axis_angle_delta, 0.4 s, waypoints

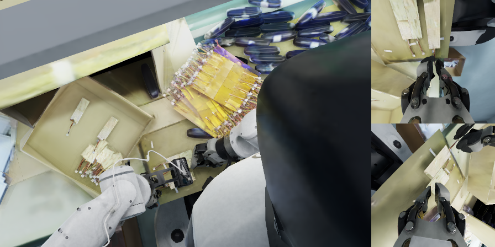R 185 82 23, -1 68 -73, 61 58 53, 9. L 150 204 43, -4 -22 -98, -100 3 3, 2. Camera 121 130 1076, 16 -6 -99, -34 -94 0

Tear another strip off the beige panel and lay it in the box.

right position: 0.1 -0.1 0.9; rotation: 0.99 -0.12 -0.03 0.4; gripper: 0.9
left position: 0.0 0.1 0.2; rotation: -0.25 -0.97 0.00 2.1; gripper: 0.0
